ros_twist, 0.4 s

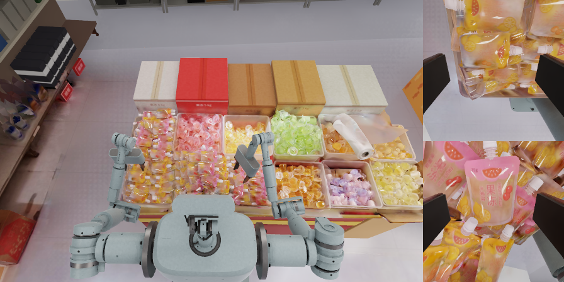R 452 -167 222, -13 15 -98, -87 -50 4, 87. L 466 415 270, 1 1 -100, -1 -100 -1, 88. Camera -129 -34 1527, 52 2 -85, 2 -100 -2

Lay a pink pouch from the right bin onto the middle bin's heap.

right_twist: {linear: {x: 0.001, y: 0.011, z: -0.012}, angular: {x: 0.02, y: -0.02, z: 0.01}}
right_gripper: {position: 0.087}
left_twist: {linear: {x: 0.000, y: 0.000, z: 0.000}, angular: {x: 0.00, y: 0.00, z: 0.00}}
left_gripper: {position: 0.088}
